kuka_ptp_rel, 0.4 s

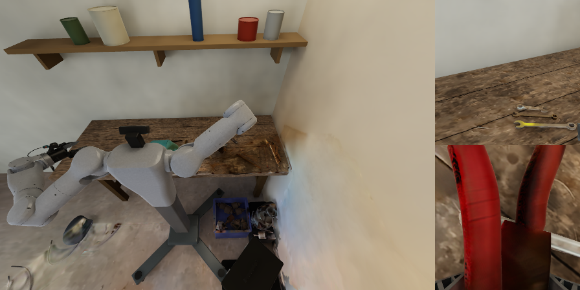R joints -119 38 76 -111 92 17 16, 353 -336 51, 23 19 -95, 62 -78 -1, 41. L joints 156 -46 -160 -91 -59 4 -72, 248 505 215, 84 -47 -26, -48 -88 3, 83. Camera -399 -332 942, 65 0 -76, -1 -100 -2

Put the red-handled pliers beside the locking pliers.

R: PTP_REL {A1 11.95, A2 5.55, A3 -4.23, A4 -2.30, A5 2.28, A6 3.68, A7 7.20}
R: GRIP(0.0)
